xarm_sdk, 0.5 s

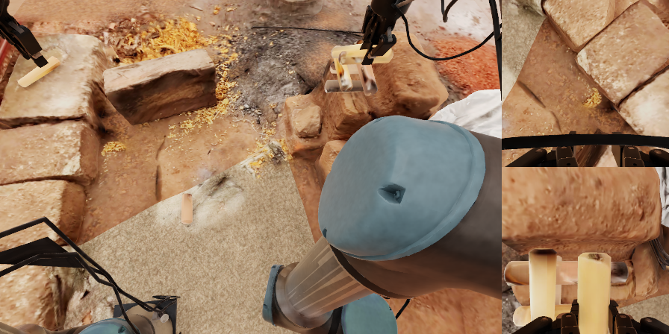R 583 -364 445, 0 -7 -100, -100 6 0, 33. L 624 446 431, 0 0 -100, 61 79 0, 42. Camera 83 2 841, 45 -9 -89, -10 -99 5
right.set_servo_cartesian([582.8, -364.4, 444.7, -179.9, -4.1, -93.7])
right.set_gripper_position(315)
left.set_servo_cartesian([623.7, 445.7, 430.7, -179.9, 0.0, 142.1])
left.set_gripper_position(410)

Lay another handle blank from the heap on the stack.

right.set_servo_cartesian([581.6, -367.5, 417.9, -179.9, -3.6, -94.2])
right.set_gripper_position(0)
left.set_servo_cartesian([623.7, 445.8, 430.8, -179.9, 0.0, 142.0])
